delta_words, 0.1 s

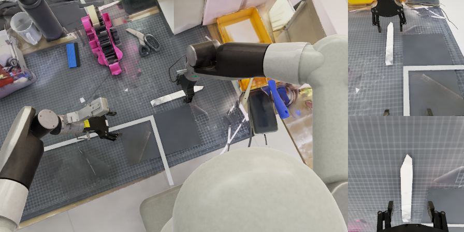R 31 1023 379, -19 98 -7, 33 0 -94, 63. L -198 1012 256, 65 74 19, 29 0 -96, 69. Camera 1071, 0 96 27, 100 0 0

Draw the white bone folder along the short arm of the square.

R right 23 up 38 near 1 tipaway 0 open 7 L left 10 up 29 tipaway 1 open 1
